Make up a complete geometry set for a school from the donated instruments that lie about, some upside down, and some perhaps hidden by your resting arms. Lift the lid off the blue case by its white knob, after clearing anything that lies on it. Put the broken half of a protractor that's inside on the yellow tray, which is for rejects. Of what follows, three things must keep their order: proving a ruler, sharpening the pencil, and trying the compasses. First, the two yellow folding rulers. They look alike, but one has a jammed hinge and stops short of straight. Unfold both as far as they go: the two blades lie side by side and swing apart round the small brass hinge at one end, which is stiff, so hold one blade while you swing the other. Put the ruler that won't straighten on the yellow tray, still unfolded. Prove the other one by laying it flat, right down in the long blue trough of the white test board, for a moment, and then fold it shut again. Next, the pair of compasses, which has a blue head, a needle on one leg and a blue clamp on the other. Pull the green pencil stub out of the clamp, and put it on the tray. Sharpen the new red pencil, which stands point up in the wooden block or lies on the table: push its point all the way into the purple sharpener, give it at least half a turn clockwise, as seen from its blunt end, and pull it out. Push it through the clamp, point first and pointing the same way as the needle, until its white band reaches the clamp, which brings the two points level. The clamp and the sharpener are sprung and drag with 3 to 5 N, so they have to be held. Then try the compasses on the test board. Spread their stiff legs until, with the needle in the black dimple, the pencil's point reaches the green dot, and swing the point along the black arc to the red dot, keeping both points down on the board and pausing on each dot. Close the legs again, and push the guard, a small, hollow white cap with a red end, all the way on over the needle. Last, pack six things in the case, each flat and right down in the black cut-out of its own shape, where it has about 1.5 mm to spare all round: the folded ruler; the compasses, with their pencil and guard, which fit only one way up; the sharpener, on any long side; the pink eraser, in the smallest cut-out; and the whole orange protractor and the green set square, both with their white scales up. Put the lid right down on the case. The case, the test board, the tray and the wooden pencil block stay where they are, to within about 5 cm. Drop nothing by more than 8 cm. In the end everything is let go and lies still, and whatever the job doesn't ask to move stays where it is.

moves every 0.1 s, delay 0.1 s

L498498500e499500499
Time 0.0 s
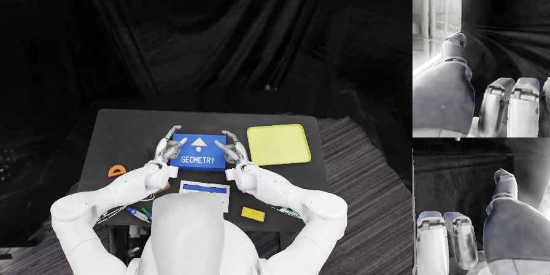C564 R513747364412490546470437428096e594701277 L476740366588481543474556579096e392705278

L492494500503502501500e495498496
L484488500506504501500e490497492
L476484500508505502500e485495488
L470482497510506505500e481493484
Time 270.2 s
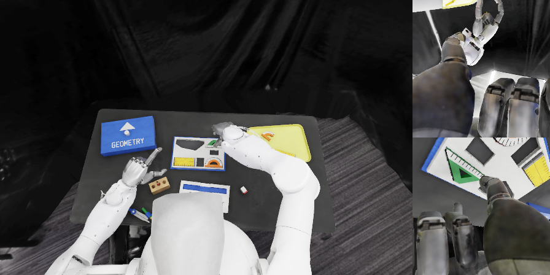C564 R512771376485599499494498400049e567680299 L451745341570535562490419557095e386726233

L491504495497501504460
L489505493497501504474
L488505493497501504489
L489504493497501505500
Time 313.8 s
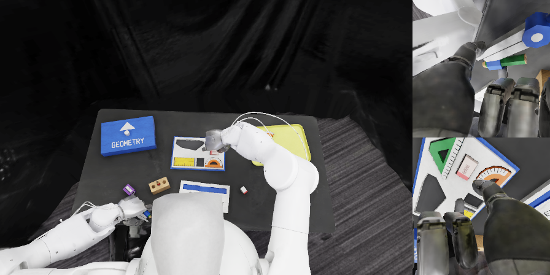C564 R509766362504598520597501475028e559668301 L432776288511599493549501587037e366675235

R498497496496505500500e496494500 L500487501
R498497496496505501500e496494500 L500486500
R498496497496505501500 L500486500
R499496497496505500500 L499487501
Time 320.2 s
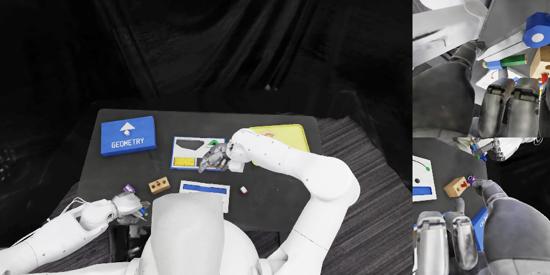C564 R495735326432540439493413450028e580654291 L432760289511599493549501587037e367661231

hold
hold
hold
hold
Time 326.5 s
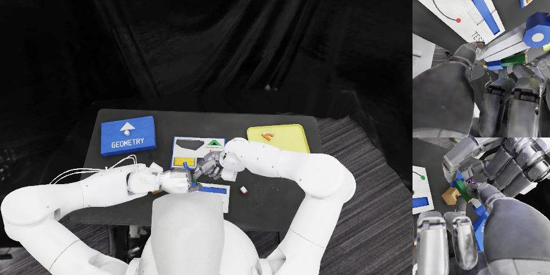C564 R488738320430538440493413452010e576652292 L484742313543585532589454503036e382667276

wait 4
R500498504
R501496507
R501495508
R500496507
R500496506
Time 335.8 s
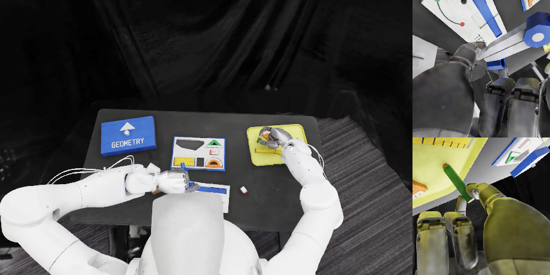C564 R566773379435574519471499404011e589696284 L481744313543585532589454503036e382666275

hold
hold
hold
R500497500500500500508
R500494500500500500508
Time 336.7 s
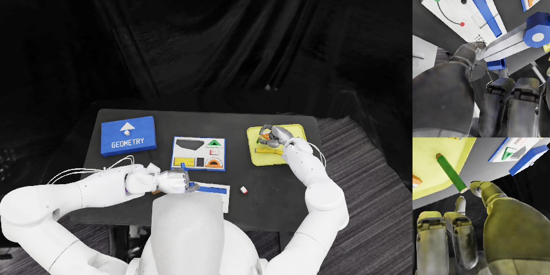C564 R566769379435574519470499404020e592692283 L481744313543585532589454503036e382666275

R500486500
R501486500
R501489500
R501495500e504501496
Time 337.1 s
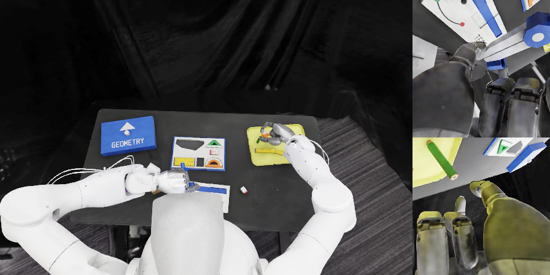C564 R566763379435574520470499404020e595688281 L481744313543585532589454503036e382666275

Re502504497
hold
hold
hold
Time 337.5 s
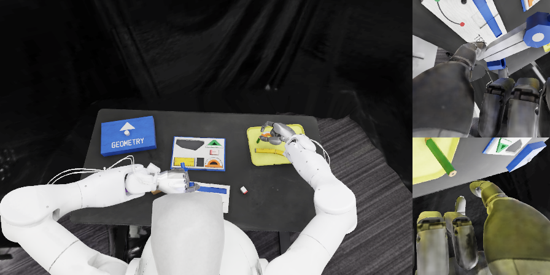C564 R567762379435574520470499404020e596688280 L481744313543585532589454503036e382666275

L499501505499498500500e499503500
L496505517498492501500e498510500
L490512532495485502500e497518499
L481518544492478502500e496525498
L469525548488474503500e494530494
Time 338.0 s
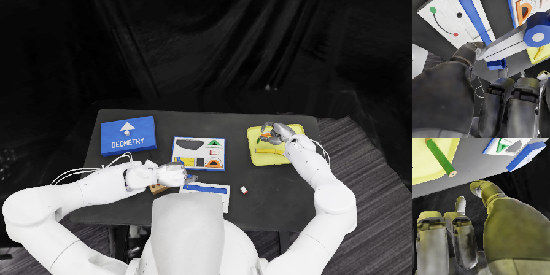C564 R567762379435574520470499404020e596688280 L477747324536587534587456521036e381672274

L457531548485470503500e494532491
L445537541482468504500e493532488
L436540531479468503500e493530485
L431541518478469502500e493527483
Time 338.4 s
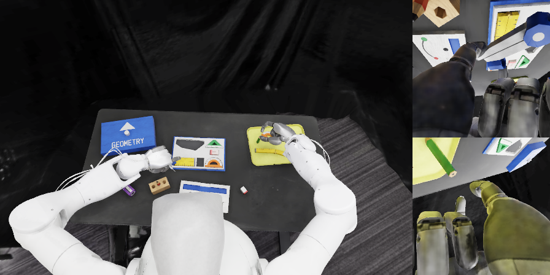C564 R567762379435574520470499404020e596688280 L456761343518596524568471568036e378685270

L433538507479472501500e494522482
L442533498481477500500e495517485
L455524494485483500500e496512488
L474513495491490500500e498506493
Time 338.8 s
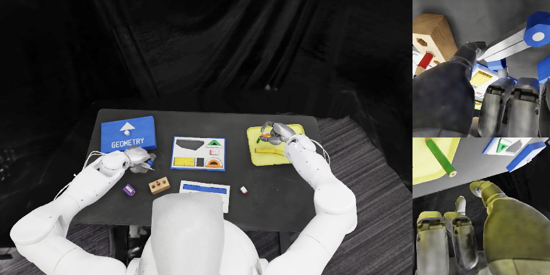C564 R567762379435574520470499404020e596688280 L429776345512599500535496593036e376694263

L492505497497497500500e499502498
hold
hold
hold
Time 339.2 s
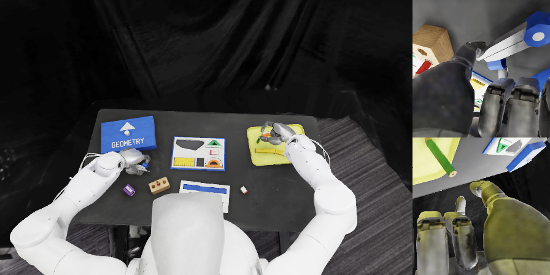C564 R567762379435574520470499404020e596688280 L425778344512599496530501595036e376695262

hold
L500502500
L500504500
L500505500
L500504500
L501503499500501500500
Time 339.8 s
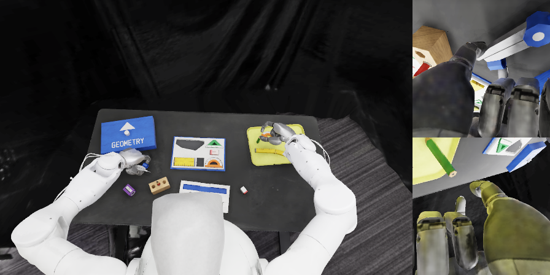C564 R567762379435574520470499404020e596688280 L424780344512599496530500595036e376696262

L501504499
L500504500
L500503500
L500503500
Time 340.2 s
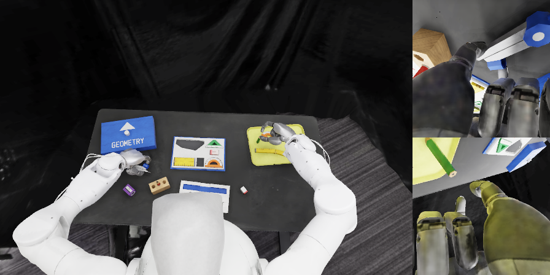C564 R567762379435574520470499404020e596688280 L425781344512599496531500595036e377696263

L500503500
L501503500
L500503500
L500504500
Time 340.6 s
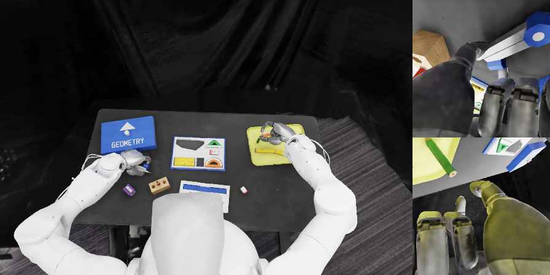C564 R567762379435574520470499404020e596688280 L425782344512599496531500595036e377697263

L500504500
L500503499
hold
hold
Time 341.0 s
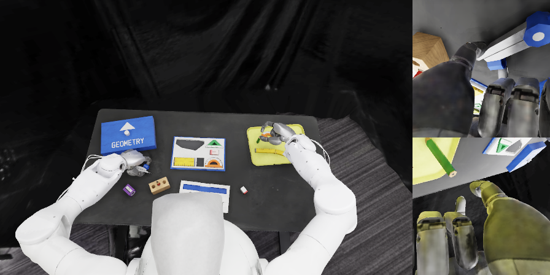C564 R567762379435574520470499404020e596688280 L425784344512599496531500595036e377697263

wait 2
R500505500500500500506
R500510500500500500506
R499510500
R500509500
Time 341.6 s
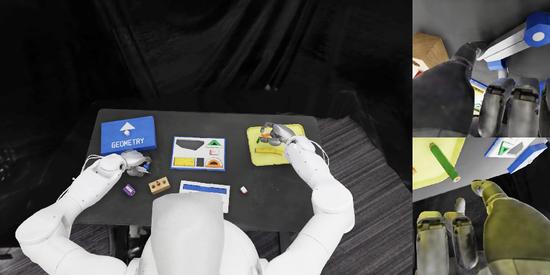C564 R567765379435574519470499404025e595690281 L425784344512599496531500595036e377697263

R500508500
R499507500
R500506500
R500503500
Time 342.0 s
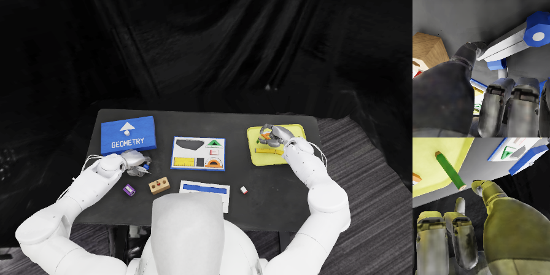C564 R567769379435574519470499404025e593692282 L425784344512599496531500595036e377697263

R499503500
R500504501
R500504501
R499504500
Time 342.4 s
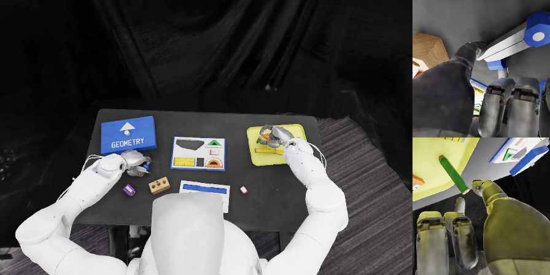C564 R567770379436574520470499404025e592694282 L425784344512599496531500595036e377697263

R499504500e500507497
R500503500e500507497
R501503500
R500503500
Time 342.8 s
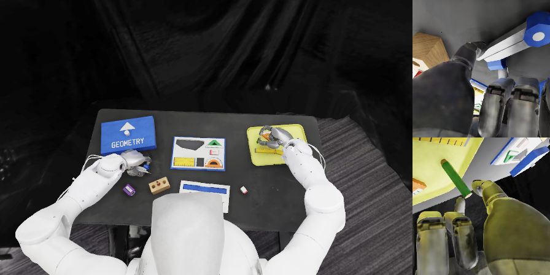C564 R567772379435574520470499405025e591696281 L425784344512599496531500595036e377697263

R499503500
R499503501
R499502501
R499502500500500500487
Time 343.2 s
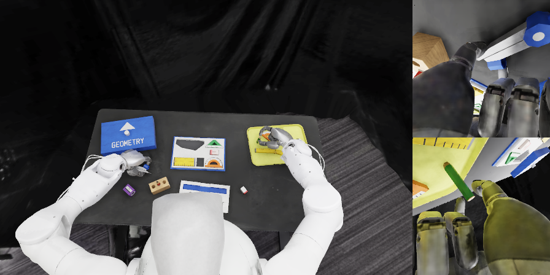C564 R567773379436574519470499404025e590697282 L425784344512599496531500595036e377697263

R498502501500500500487
R498502502500500500495
R498502501
R498501500
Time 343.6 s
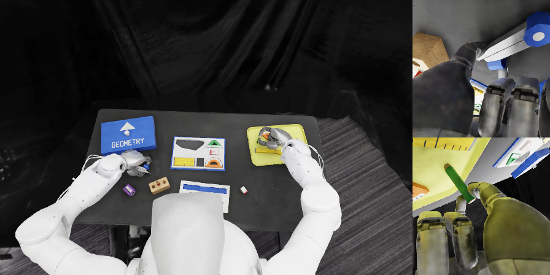C564 R566774379436574519470499404014e589698282 L425784344512599496531500595036e377697263

R499500501501500501491
R500499501501500501491e500505497
hold
hold
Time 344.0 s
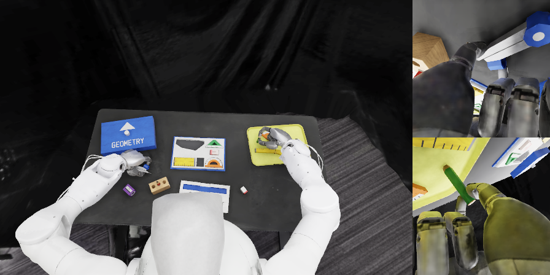C564 R566774379435573520471500404010e589699282 L425784344512599496531500595036e377697263

hold
hold
hold
hold
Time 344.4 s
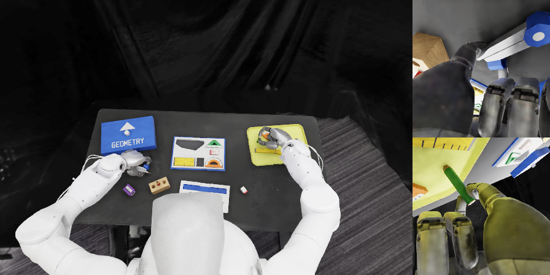C564 R566774379435573520471500404010e589699282 L425784344512599496531500595036e377697263

hold
R503496499500498497491 L500500500500501500514
R506490498501496494491 L500500500500501500512
R507488499503497494491 L501500501500500500505
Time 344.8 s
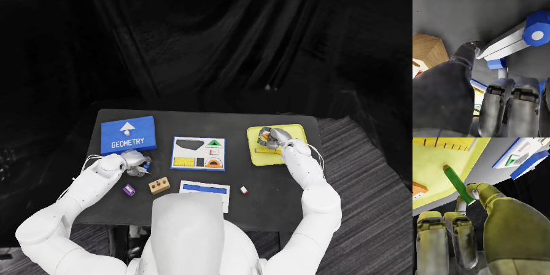C564 R567773379437575518473501404010e590698282 L425784344512599495531500595041e377697263

R510492498504495491491 L500497500500500500508
R513495497504493489491 L500495500500500500508
R510495498503494491491 L500496501
R506497499502496494491 L500492500
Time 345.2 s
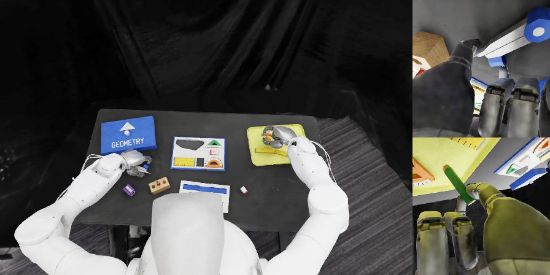C564 R571770378446582518482509402010e593694281 L425783344512599496531500595050e377697263

R505498499502497495491 L500487500
R505498499502497495491 L499486501
R505498500502498496491 L499487500
R505498499502497496491 L499487500
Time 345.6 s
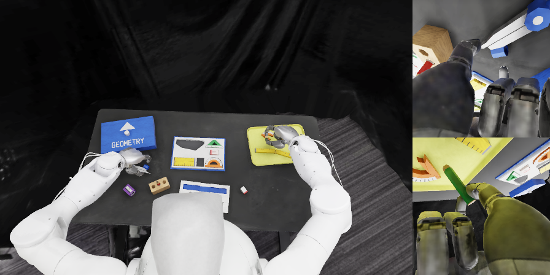C564 R574770377452586518487513402010e594692281 L425777344512599496531500595050e376695262

R505498499502497495491 L500486501
R504498500501498496491 L500489500
R507497499502496494491 L500495500
R511497497504493490491e505497495
